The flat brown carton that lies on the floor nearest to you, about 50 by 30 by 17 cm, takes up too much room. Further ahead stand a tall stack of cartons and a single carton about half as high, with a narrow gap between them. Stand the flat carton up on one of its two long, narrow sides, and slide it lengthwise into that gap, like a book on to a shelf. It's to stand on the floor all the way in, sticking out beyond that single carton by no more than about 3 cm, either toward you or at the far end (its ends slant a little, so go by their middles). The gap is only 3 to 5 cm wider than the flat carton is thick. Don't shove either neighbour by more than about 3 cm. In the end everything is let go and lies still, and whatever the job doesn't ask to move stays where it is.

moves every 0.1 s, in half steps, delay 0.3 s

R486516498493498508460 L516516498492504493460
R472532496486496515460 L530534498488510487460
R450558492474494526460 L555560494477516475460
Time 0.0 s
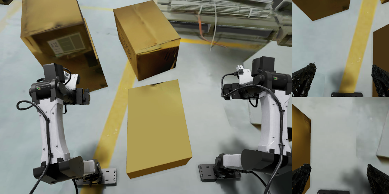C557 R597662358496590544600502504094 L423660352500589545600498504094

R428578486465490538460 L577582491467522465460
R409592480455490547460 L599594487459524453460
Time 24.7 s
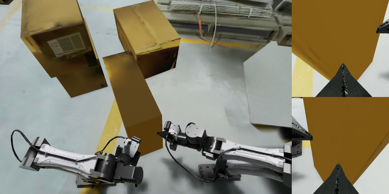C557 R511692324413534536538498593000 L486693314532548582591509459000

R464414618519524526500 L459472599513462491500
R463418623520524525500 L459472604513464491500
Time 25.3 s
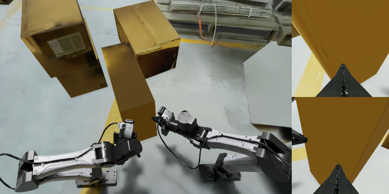C557 R504689344417529548549497587000 L477691334511544589599504486000

R469434634519518519500 L479462614517494490500
R471440633517518517500 L480462616519502491500
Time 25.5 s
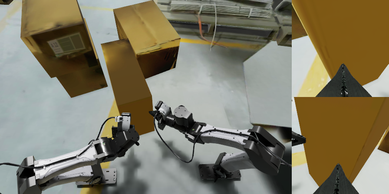C557 R501688352418527551552497585000 L473690342504542591600502495000

R471442633516516515500 L483462616520506493500
R471446633515514514500 L482460617520510493500
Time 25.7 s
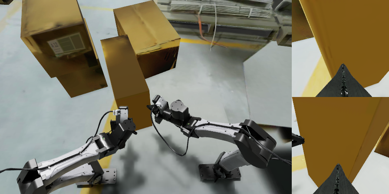C557 R498688360420526554555497583000 L470689351499541591600501501000

R469450631514512512500 L480456619522512496500
R469454631514510509500 L478454620520514497500
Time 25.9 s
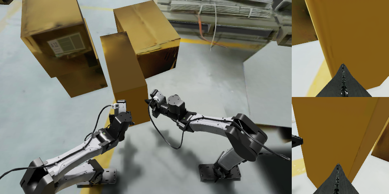C557 R496687368421524556557497582000 L467689359496539592600501504000

R468458630512508506500 L476452619522516499500
R467464628511506505500 L473452619523516501500
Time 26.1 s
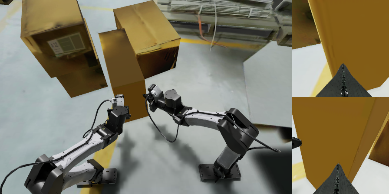C557 R493687377422523558559497581000 L464689367496538593600501504000

R467468625508506504500 L474452618524516500500
R469474624508506501500 L474452618524516500500
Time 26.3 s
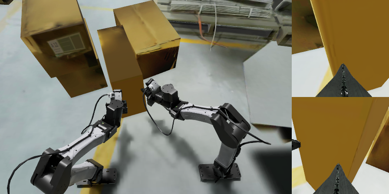C557 R490686385423522559560497580000 L460689375496536593600501504000

R472478624507504500500 L472452617524516500500
R471484623508504497500 L470454616524516500500
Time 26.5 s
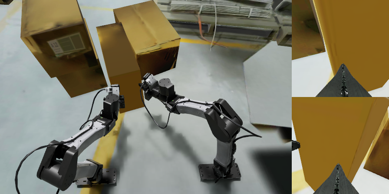C557 R487686394423521560561496580000 L457689383497535594600502503000

R472490622508504497500 L468458615524514500500
R476496619510508497500 L468460612524514500500
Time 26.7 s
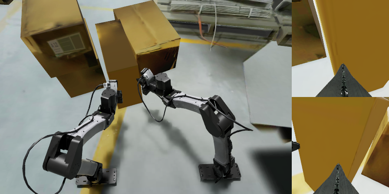C557 R484685402423521560561496579000 L453689391497533594600502502000

R477502618512510496500 L468462612524512500500
R478508615516514498500 L465464612524510500500
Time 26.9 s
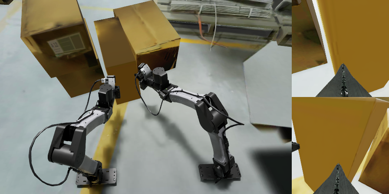C557 R480684410423521560560495580000 L450690399498532595600502501000

R479514614520520500500 L464468610526508498500
R483522609524534510500 L463470609526506498500
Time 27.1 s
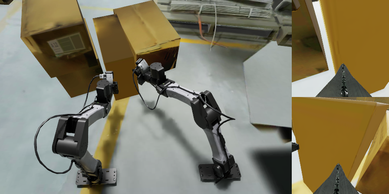C557 R477684418423520560560493579000 L447689407499529596600502500000

R485530605527546517500 L460470608529506499500
R493530575513548515500 L472474580523510501500
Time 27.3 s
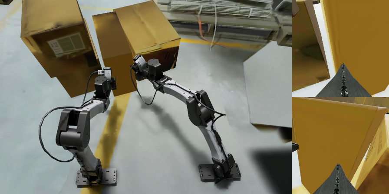C557 R474683426424517562561490578000 L443689415499526596600502501000

R504530549497550510500 L481474549518512501500
R506532522485540503500 L488476524512512503500
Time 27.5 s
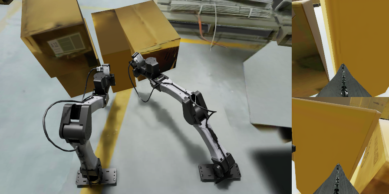C557 R471683434427510567566486574000 L441689423499523597600501501000

R509534516481532504500 L491478519511510505500
R504552509480516500500 L503496515502514503500
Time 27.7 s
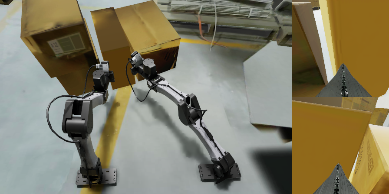C557 R470683439434502575574485566000 L439689428501519598600501499000

R498570504479504495500 L514514512497516502500
R489592495477488489500 L525538507486520501500
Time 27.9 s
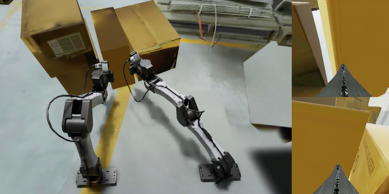C557 R469683440440504580579486560000 L439690428502519598600501497000

R482614486475474483500 L537560500477524499500
R492616461462460475500 L544560473469528498500
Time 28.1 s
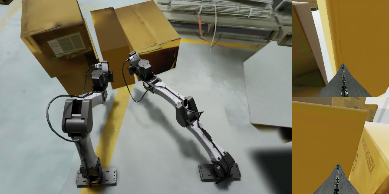C557 R469683440443505582581488558000 L439690428503519598600501497000

R503616436448446466500 L553560447462534498500
R532602408435442458540 L549550407457534499540
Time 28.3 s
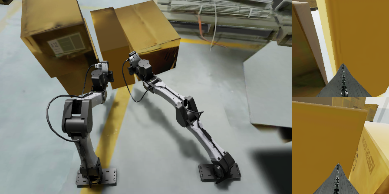C557 R469683440442505581581488558000 L439690429503520598600501496000

R561540394438444466540 L539520377463532500540
R587454392451454481540 L521458366482528499540
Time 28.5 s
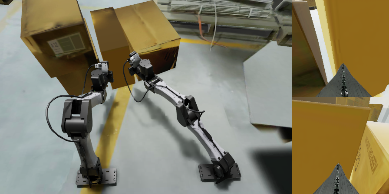C557 R469688438436511576575488565000 L440692428506524597600501494000

R596400398462464493540 L507418371496524498540
R590402412474472499540 L495424388503516500540
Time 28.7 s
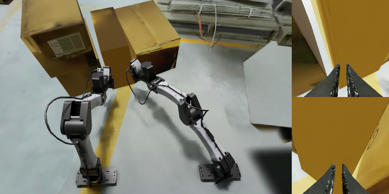C557 R472704432431535563565493575027 L442702419511540591599499489026

R581434424480478500529 L484446403503512500529
R558474438487484499512 L491468430506510501513
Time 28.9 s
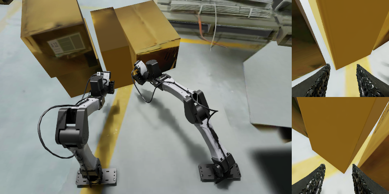C557 R480702425428547552558500581056 L443700408515546587599498484055

R543496451493488500505 L496474451509510499505
R520492466498490501500 L506474474510510497500
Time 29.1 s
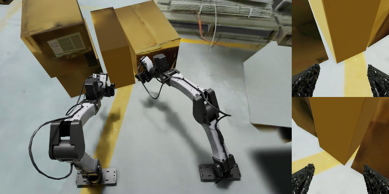C557 R488692421426548547555503584086 L441694399515546588599499484085

R505474479504492505500 L510468490513510498500
R497456492509492509500 L512464499513512498500
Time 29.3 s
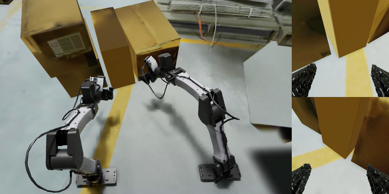C557 R494692417426551543553506584093 L439693394514547587599499485093

R495452494507494510500 L512464499513512498500
R495452494507494510500 L513462501513512498500
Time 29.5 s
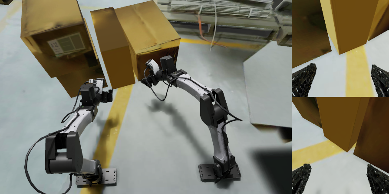C557 R496696414427554541553507585094 L438694391514548587599499485093

R496454495506494508500 L513462501513510498500
R496458495506494508500 L511466502513510498500
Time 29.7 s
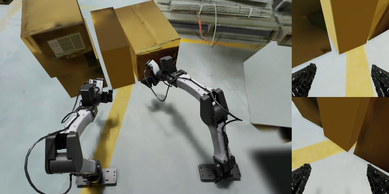C557 R496696414426554541552507585094 L438694391514548587599499485093

R499470498505496506500 L508474501510508497500
R500484500 L505484504507504500500
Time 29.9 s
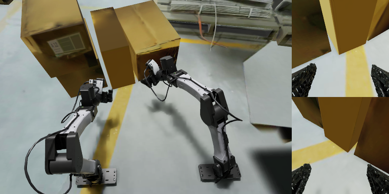C557 R496695414426553540551507585094 L439693391515547587599499484093

R500496503 L502490503
L502494503
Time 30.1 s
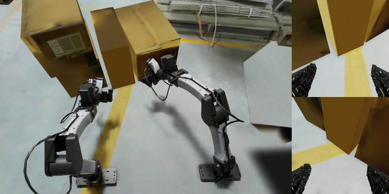C557 R495691413424551540550507586094 L440691391517545588598499481093

R501504502 L501496502
R500504503
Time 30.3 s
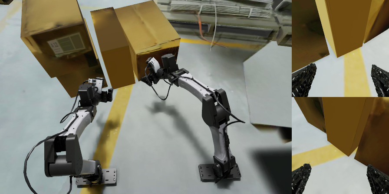C557 R495690413423549540549507587094 L440690391518544588598499480093

R500504503
R500504503
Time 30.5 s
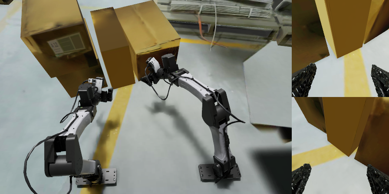C557 R495690413423549540549507587094 L440690391518543588598499480093

hold
hold
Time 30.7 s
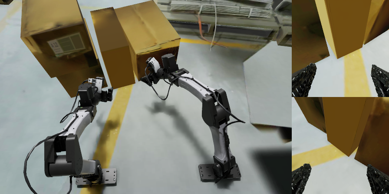C557 R495690413423549540549507587094 L440690391518543589598499480093

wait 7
R500506500
R500506500
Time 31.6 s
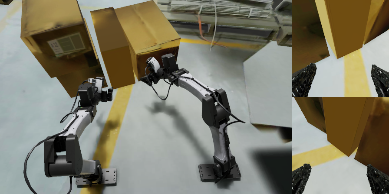C557 R495689413423549540549507587094 L440690391518543589598499480093

R500506500
R500508500
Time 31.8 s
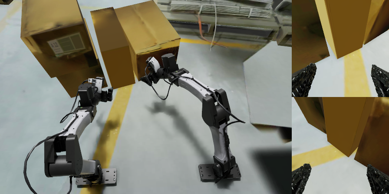C557 R495689413423549540549506587094 L440690391518543589598499480093

R500508500
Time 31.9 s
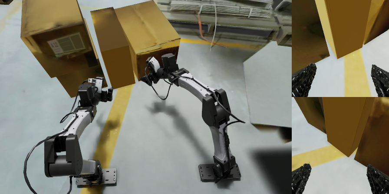C557 R495689413423549540549506587094 L440690391518543589598499480093

done
